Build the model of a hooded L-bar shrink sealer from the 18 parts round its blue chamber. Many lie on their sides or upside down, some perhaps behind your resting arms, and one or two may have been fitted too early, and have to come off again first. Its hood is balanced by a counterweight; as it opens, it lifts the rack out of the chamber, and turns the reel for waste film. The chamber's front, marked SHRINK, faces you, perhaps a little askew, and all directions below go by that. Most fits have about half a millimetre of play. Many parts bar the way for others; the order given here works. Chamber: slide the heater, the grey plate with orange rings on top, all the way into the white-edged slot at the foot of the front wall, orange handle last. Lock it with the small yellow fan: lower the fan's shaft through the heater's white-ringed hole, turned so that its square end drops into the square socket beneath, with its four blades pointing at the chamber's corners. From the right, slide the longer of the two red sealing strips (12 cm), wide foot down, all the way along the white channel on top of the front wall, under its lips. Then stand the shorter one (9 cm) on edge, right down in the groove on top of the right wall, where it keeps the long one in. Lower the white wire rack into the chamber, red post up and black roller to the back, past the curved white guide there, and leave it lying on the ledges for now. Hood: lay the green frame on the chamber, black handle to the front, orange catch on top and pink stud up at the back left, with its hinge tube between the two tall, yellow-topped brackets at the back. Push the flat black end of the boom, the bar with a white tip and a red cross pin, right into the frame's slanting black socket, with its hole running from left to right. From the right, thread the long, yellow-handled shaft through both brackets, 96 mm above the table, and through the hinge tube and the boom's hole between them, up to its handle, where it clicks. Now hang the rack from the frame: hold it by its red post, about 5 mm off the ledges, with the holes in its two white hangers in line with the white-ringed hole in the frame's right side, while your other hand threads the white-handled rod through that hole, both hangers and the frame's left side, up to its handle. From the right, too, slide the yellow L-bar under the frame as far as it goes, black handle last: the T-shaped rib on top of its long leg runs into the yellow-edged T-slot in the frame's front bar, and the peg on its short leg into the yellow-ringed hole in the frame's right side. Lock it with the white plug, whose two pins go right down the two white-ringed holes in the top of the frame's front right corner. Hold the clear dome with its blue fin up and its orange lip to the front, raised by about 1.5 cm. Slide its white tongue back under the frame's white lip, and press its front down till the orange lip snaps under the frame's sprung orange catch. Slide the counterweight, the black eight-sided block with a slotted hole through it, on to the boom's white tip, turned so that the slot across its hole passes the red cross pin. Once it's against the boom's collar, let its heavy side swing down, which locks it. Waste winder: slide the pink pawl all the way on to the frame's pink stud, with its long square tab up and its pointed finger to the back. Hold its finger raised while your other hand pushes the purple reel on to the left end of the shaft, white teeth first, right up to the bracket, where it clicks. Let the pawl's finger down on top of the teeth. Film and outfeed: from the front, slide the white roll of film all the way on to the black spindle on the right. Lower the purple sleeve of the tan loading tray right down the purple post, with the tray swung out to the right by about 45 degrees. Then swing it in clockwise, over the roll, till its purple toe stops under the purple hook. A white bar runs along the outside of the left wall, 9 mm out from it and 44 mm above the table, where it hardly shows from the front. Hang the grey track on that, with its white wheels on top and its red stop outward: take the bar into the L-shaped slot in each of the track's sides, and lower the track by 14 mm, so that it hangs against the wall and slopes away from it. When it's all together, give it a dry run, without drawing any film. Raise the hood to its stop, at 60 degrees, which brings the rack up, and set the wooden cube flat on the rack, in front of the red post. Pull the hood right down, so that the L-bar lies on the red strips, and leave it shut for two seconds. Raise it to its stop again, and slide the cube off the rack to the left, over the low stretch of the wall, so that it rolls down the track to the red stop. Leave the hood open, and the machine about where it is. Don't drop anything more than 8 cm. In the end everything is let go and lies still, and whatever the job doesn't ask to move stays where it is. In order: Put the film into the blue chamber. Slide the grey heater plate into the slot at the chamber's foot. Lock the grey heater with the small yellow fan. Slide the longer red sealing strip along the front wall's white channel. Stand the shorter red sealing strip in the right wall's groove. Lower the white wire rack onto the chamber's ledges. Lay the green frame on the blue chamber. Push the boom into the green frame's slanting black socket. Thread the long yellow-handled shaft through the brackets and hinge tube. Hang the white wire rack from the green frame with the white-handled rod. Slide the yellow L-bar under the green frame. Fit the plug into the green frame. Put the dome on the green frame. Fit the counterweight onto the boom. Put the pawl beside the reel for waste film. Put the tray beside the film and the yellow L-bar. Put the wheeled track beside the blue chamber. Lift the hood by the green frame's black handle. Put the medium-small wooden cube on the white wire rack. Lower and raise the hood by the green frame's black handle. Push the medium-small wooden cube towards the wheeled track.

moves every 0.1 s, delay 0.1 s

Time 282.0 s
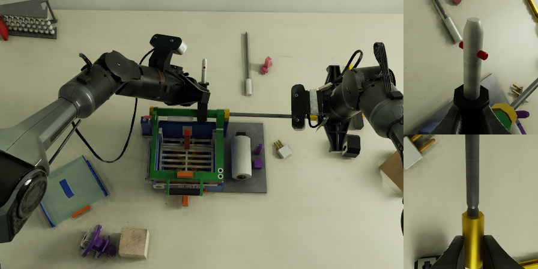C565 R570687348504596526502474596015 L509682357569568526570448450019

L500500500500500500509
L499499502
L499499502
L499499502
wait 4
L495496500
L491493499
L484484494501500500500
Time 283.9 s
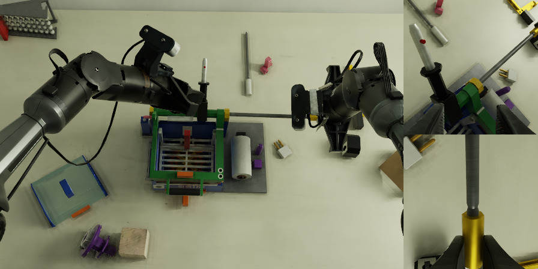C565 R570687348504596526502474596015 L504662346567567532564469430050

L502471477520510509525
L502471477520510508537
L501471478520510508525
L500481486514506505513
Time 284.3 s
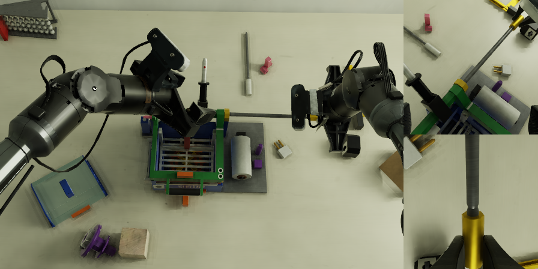C565 R570687348504596526502474596015 L505652338566565538556491418098

L499490494508503503500
L498498499503500501500
hold
hold
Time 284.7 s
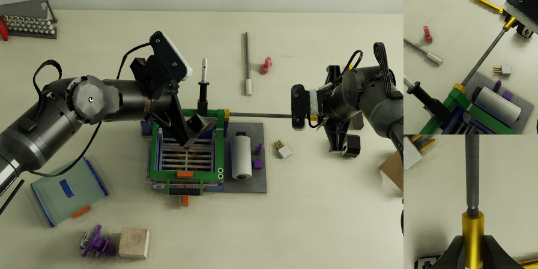C565 R570687348504596526502474596015 L505650336566564540554496416099

hold
hold
hold
hold
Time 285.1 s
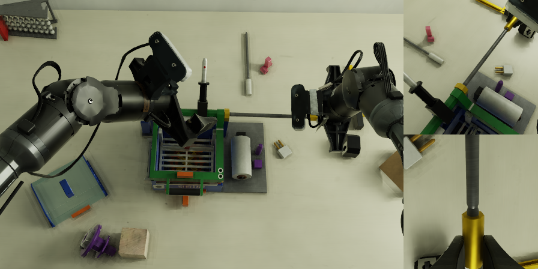C565 R570687348504596526502474596015 L505649336565564541555498416099

hold
R499499500
R498499500499500499500
R496499500
R494499500
R492500499
R492501499
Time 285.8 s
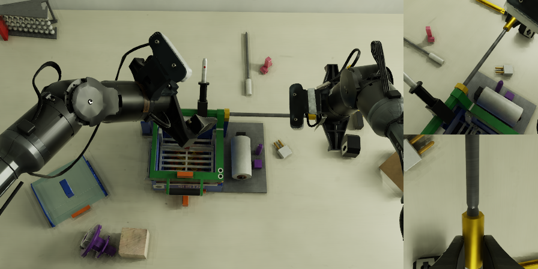C565 R569687349504596526502474596015 L505649336565564541555498416099

R491501499
R492501499499500500500
R491501499
R491501499
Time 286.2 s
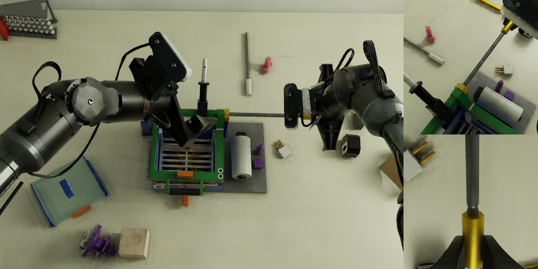C565 R566687349504596526501474596015 L505649336565564541555498416099

R492501499
R492501499
R492501499
R492500499
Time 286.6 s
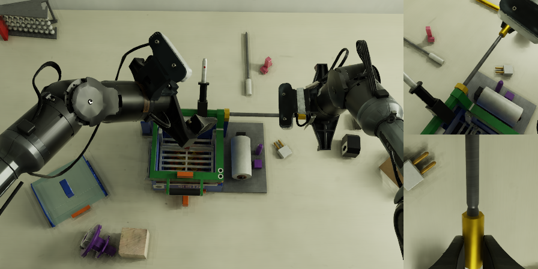C565 R564687349504596526502474597015 L505649336565564541555498416099

R491500499
R491501499
R492501499
R492501499
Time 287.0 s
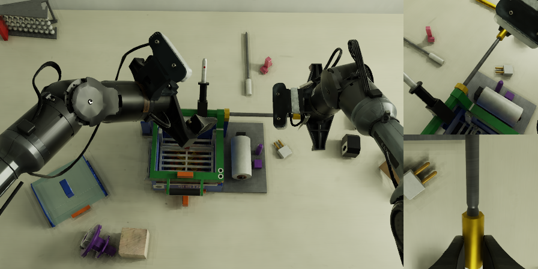C565 R561687349504596526502474597015 L505649336565564541555498416099

R492501499
R492501499
R492501499
R492501499
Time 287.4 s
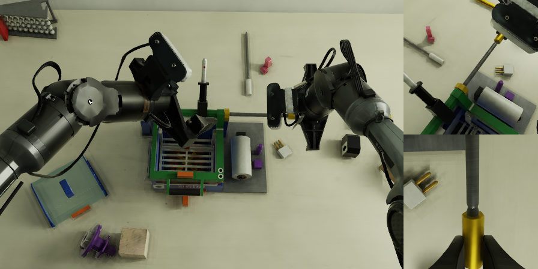C565 R559687349504596526502474597015 L505649336565564541555498416099

R492500499
R492500499
R491501499
R492501500
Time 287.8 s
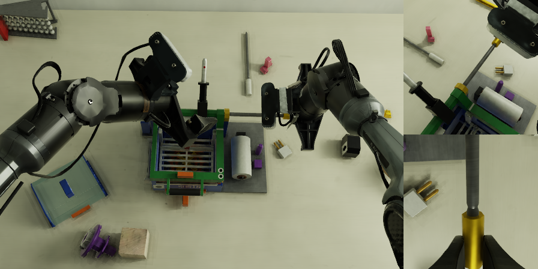C565 R556687349504597526502474597015 L505649336565564541555498416099

R491500500
R491500499
R492500499
R492501499
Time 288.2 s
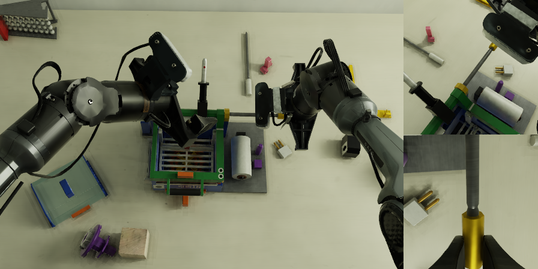C565 R554687349504597526502474597015 L505649336565564541555498416099

R492500500
R492500500
R492500500
R492500499
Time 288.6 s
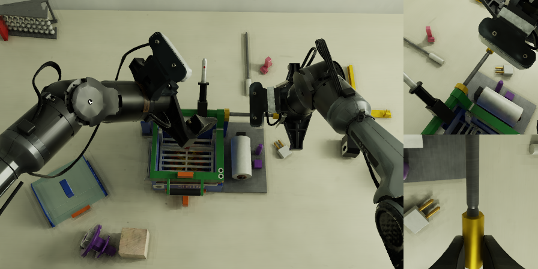C565 R551687349504597526502474597015 L505649336565564541555498416099

R492500499
R492500500
R491500500
R492500500
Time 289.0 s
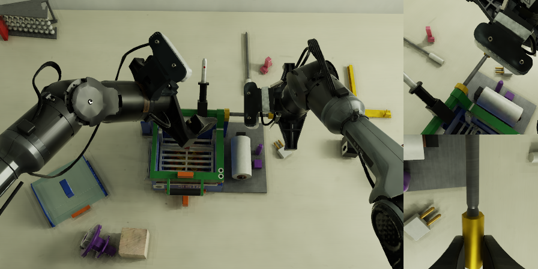C565 R549687349504597526502474597015 L505649336565564541555498416099

R492500499
R492500500
R492500500
R492500500
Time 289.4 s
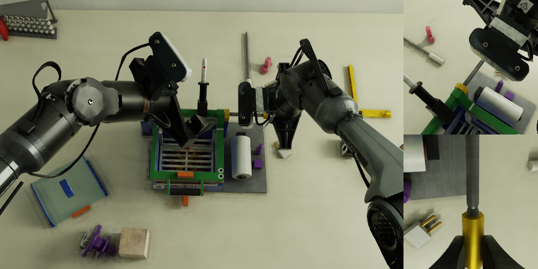C565 R546687349504597526502474597015 L505649336565564541555498416099

R491500500
R492500500
R492500500
R492500500
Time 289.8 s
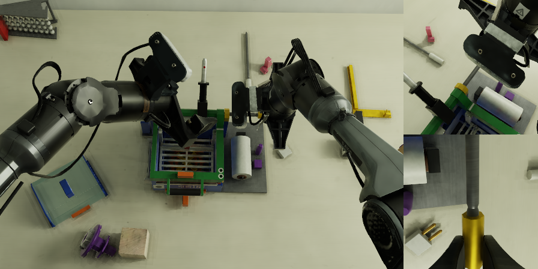C565 R543687349504597526502474597015 L505649336565564541555498416099

R494500500
R494500500
R494501500
R492500500
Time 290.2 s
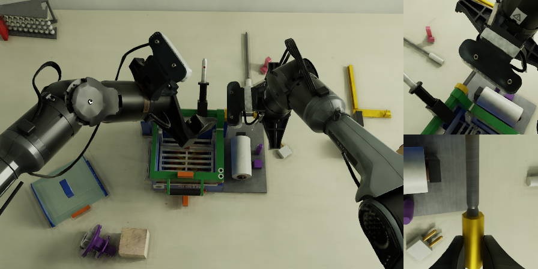C565 R541687349504597526502474597015 L505649336565564541555498416099

R491500500
R494500500
R494501500
R493501500
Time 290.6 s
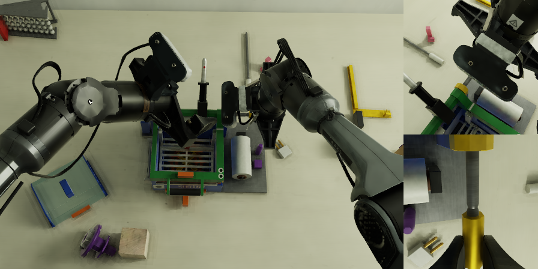C565 R539687349504597525502475597015 L505649336565564541555498416099

R491500500500500500500
R490500500
R491500500
R492500500
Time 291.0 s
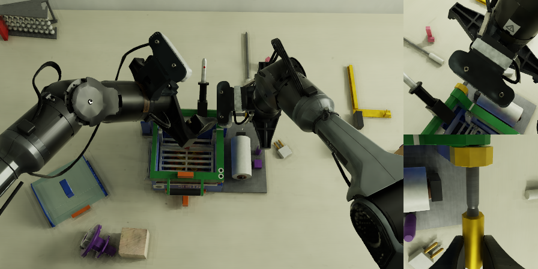C565 R536687349504597525502475597015 L505649336565564541555498416099

R491500500
R491500500
R491500500
R491500500
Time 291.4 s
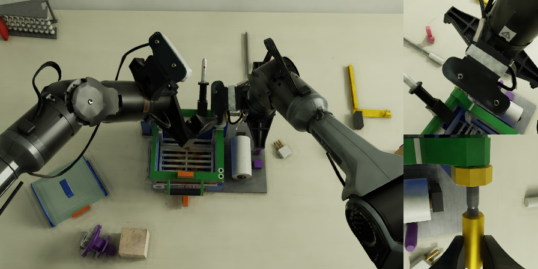C565 R534687349504597525502475597015 L505649336565564541555498416099

R491500500
R492500500
R492500500
R492500500
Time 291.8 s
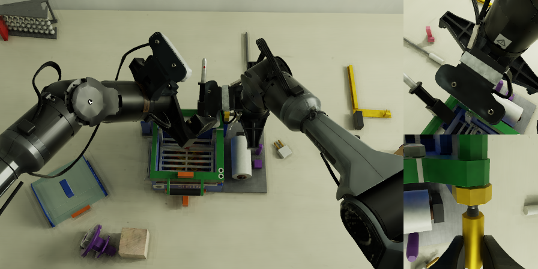C565 R531687349504597525502475597015 L505649336565564541555498416099

R492500500
R492500500
R495500500
R496500500
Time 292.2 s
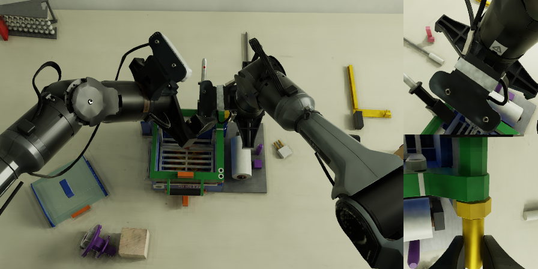C565 R529687349504597525502475597015 L505649336565564541555498416099

hold
hold
hold
hold
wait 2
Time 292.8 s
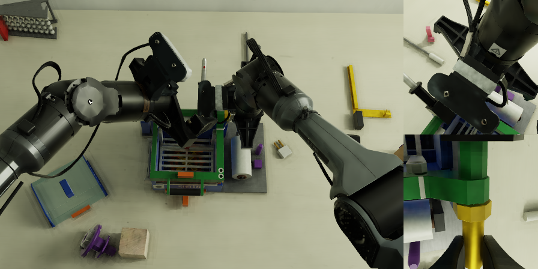C565 R529687349505597525502475597015 L505649336565564541555498416099

hold
hold
hold
R499500501500499501515
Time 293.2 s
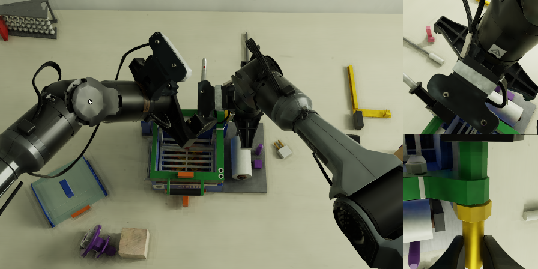C565 R529687349505597525502475597015 L505649336565564541555498416099

R499500501500499501515
R500501500500500500509
R506502501
R508503501
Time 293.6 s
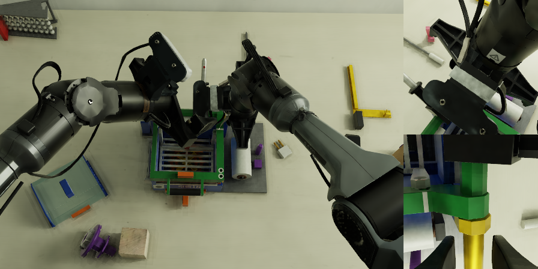C565 R526686349503596526501474597028 L505649336565564541555498416099

R508503501
R506502500
R506502500
R505502500
R504502500
R503502499
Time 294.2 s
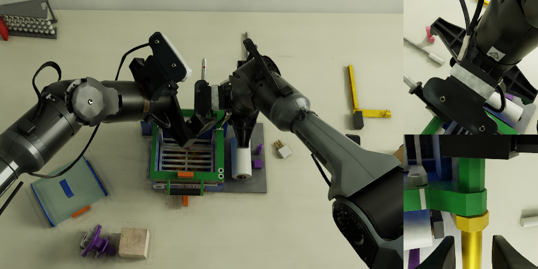C565 R527686349503596526502474596028 L505649336565564541555498416099

R502502498
R501501498
hold
hold
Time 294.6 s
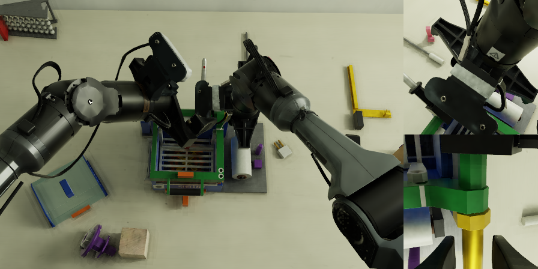C565 R528687349504597525502475597028 L505649336565564541555498416099

hold
R501493498
R501487497
R502474495500502500500
R501460494501503501500
R500457501504509505500
R500462507506514508500
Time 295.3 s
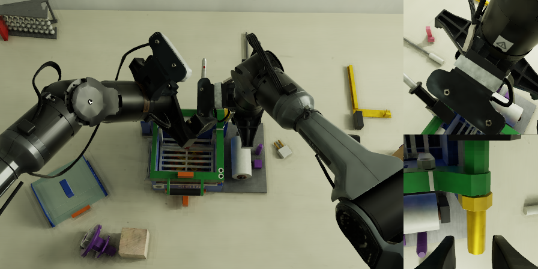C565 R529680347506597524504476597028 L505649336565564541555498416099

R500472513506520511500
R501478517506522512500
R502482518505524512500
R503485518505524512500
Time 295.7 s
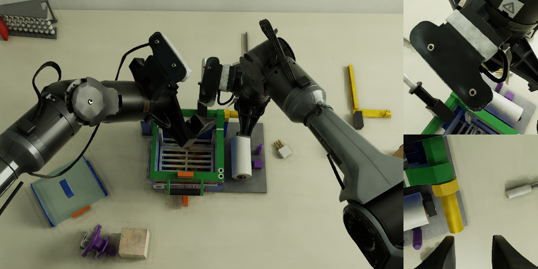C565 R531674351504596528527472592028 L505649336565564541555498416099

R504489518504525512500
R505494518502525511500
R505498520502525511500
R505500520501525511500
